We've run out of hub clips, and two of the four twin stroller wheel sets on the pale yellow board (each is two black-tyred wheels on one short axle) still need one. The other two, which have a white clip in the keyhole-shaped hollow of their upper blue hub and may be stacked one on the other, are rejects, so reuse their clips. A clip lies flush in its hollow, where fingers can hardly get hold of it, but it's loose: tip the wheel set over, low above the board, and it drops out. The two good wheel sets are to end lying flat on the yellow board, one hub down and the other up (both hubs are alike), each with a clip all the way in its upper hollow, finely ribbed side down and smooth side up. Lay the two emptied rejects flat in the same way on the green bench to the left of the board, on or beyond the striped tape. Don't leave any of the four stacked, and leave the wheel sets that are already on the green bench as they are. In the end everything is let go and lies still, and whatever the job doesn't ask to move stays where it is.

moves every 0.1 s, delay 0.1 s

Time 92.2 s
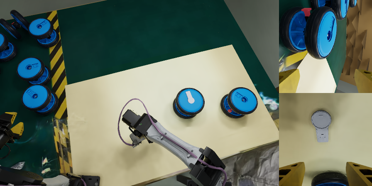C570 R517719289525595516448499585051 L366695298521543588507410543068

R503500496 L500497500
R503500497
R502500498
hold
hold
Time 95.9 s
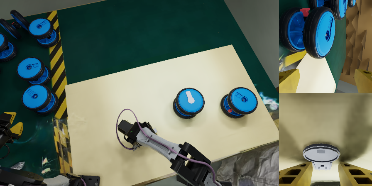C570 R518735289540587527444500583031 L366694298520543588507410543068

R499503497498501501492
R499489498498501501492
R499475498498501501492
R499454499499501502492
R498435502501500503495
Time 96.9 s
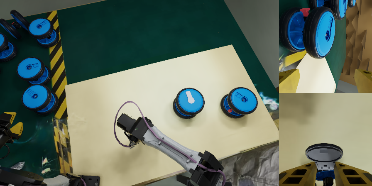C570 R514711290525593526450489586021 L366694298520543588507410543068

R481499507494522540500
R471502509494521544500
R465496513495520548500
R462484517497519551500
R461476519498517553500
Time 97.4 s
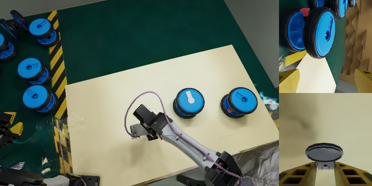C570 R514718289495599512479487597021 L366694298520543588507410543068

R463467519498514554500
R466460517498512555500
R472451514498508556500
R478443510499505557500
R487434501501499558500
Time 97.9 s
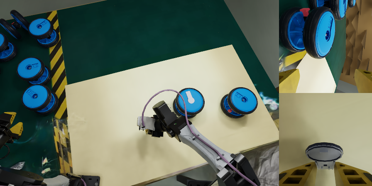C570 R508719291446584507509497600021 L366694298520543588507410543068

R496428492503495558500
R507429479506488556500
R515433470508483553500
R518451466511480544500
R518468466514479536500
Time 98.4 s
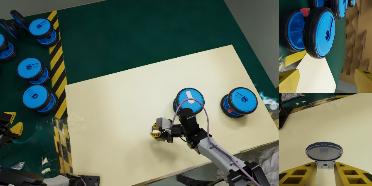C570 R513710285408539503509514599021 L366694298520543588507410543068

R511490476515483526500
R506511486514488517500
R502516494514493511500
R501513499516496508500
R500509504516498507500
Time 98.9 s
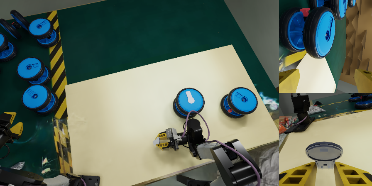C570 R519718273401512488490516598021 L366694298520543588507410543068

R500510506515499506500
R500508507513500505500
R500505507512500504500
R499497508511501504500
R499492508510501504500
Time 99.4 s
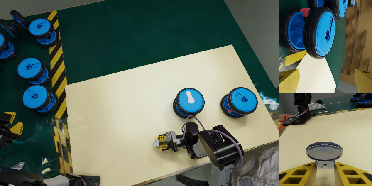C570 R519726272401510487488511599021 L366694298520543588507410543068

R499490508509501503500
R499490508507501503500
R500492507506501502500
R500492507506500502500
R500494506504500501500
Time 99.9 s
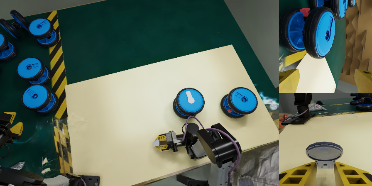C570 R519726272401508488488506599021 L366694298520543588507410543068

R499494505504500501500
R499495504503500501500
R500496503
R500497502
R500497501
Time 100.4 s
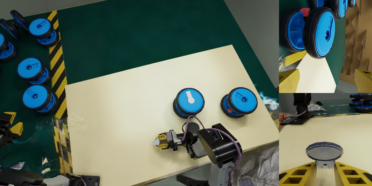C570 R519725273401508488488503599021 L366694298520543588507410543068

hold
hold
hold
hold
R500501500500500500533
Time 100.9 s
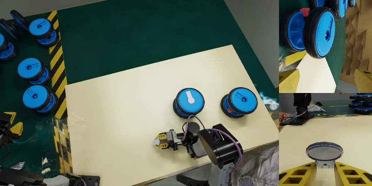C570 R519724274401507488488502599021 L366694298520543588507410543068

R500500500500500500533
R500501500500500500519
hold
R499490501
R498479503500501499500
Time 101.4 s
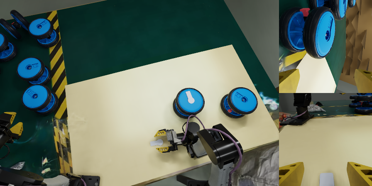C570 R519724274401507488488502599053 L366694298520543588507410543068

R491475513498504495500
R484480521496507491500
R478497528491511483500
R475512528488513477500
R478524521488514469500
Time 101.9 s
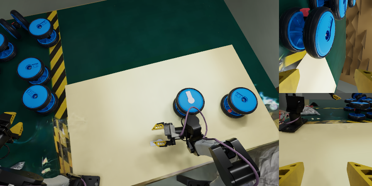C570 R514712281401512493492498600053 L366694298520543588507410543068

R482531516489513463500
R491535504492510457500
R500537495494507452500
R513535483497503449500
R523530475499498448500
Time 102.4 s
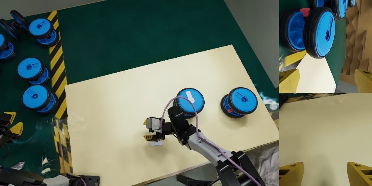C570 R505715287411545501503503600053 L366694298520543588507410543068

R533522471500495451500
R539515470501492454500
R540509471501492461500
R538504473501491466500
R532501478500492473500
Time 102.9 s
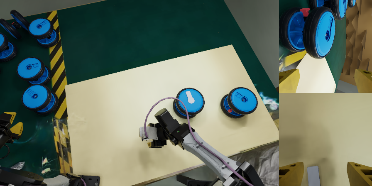C570 R510720280444583498497500600053 L366694298520543588507410543068

R526498483500493479500
R518498489500496486500
R513499492500497490500
R508498495501498494500
R504497497501498496500
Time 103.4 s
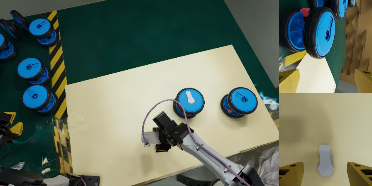C570 R518720275464593494490502599053 L366694298520543588507410543068

R502496498502499497500
R501496498502499497500
R501497498
R501498499
hold
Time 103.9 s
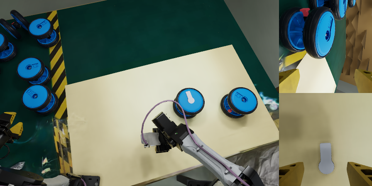C570 R518719274467594495489501599053 L366694298520543588507410543068

hold
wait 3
R499510501
R500521502500499501500
R501531501
R504540500498498499500
